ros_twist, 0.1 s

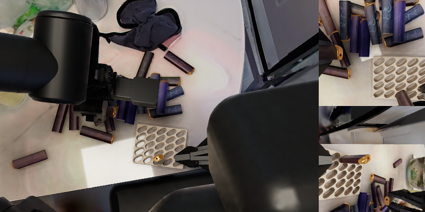R 139 45 30, 8 82 -56, 100 -9 1, 0. L 263 208 67, -7 1 -100, -96 25 7, 21. Camera 69 109 874, 22 -3 -97, -15 -99 0

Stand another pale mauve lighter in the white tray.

right_twist: {linear: {x: 0.000, y: 0.000, z: 0.000}, angular: {x: 0.00, y: 0.00, z: 0.00}}
right_gripper: {position: 0.000}
left_twist: {linear: {x: -0.044, y: -0.040, z: 0.039}, angular: {x: -0.40, y: 0.28, z: -0.49}}
left_gripper: {position: 0.015}
